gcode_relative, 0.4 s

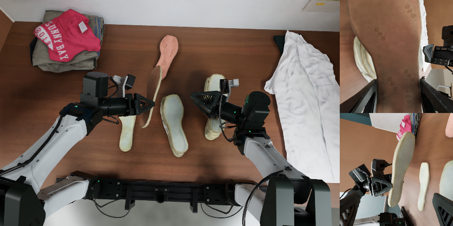R 293 -99 202, 39 92 -11, 15 -18 -97, 94. L 281 64 168, 28 -80 -52, -16 -58 80, 54. Camera 43 -25 810, 31 1 -95, 4 -100 0

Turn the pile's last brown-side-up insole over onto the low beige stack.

T1 G91 G1 X8.4 Y2.0 Z24.9 A5.5 B-0.1 C-2.0 S93.9
T2 G91 G1 X38.8 Y-36.5 Z19.5 A-21.4 B4.9 C9.3 S48.6
